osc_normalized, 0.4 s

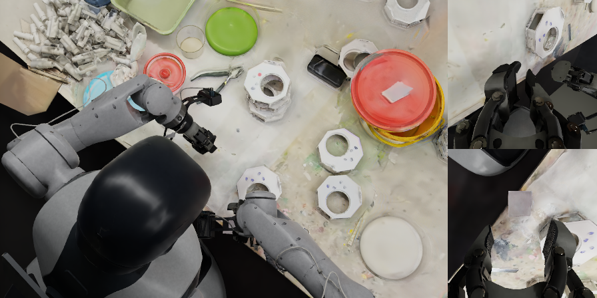R 225 -103 72, -15 15 -98, 71 71 0, 71. L 315 86 106, 15 -68 -72, 7 -72 69, 6. Camera 96 -185 1858, 13 14 -98, 71 -70 0

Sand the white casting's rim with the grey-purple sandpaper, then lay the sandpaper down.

[-0.017, 0.039, -0.194, 0.000, 0.000, 0.000, -0.09, 0.000, 0.000, 0.000, 0.000, 0.000, 0.000, 0.88]
